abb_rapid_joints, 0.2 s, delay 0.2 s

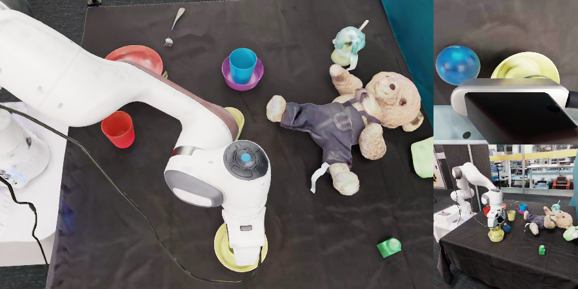R joints -26 25 2 -101 -6 131 24, 603 -289 75, 0 -11 -99, 1 -99 11, 4. Camera 542 -483 851, 3 45 -89, 100 -6 0
MoveAbsJ [-26.1,25.3,1.7,-101.2,-6.3,131.4,24.0], vmax, fine, tool0;
g_MoveTo 3.8;

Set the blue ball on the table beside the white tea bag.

MoveAbsJ [-25.9,25.5,1.4,-101.1,-6.8,131.3,24.5], vmax, fine, tool0;
g_MoveTo 22.2;
